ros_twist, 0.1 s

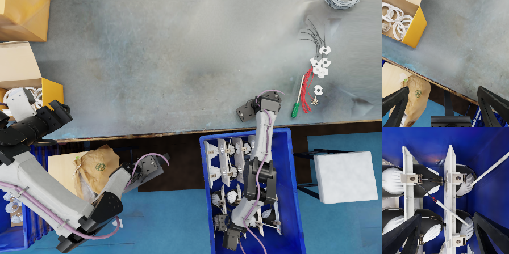R -454 59 200, -38 12 -92, 38 93 -3, 66. L 274 358 634, 47 -1 -88, 2 -100 2, 90. Camera -2 0 1179, 8 0 -100, -48 -88 -4

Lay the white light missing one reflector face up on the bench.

right_twist: {linear: {x: 0.003, y: 0.013, z: -0.013}, angular: {x: -0.01, y: 0.03, z: -0.01}}
right_gripper: {position: 0.066}
left_twist: {linear: {x: 0.000, y: 0.000, z: 0.000}, angular: {x: 0.00, y: 0.00, z: 0.00}}
left_gripper: {position: 0.090}
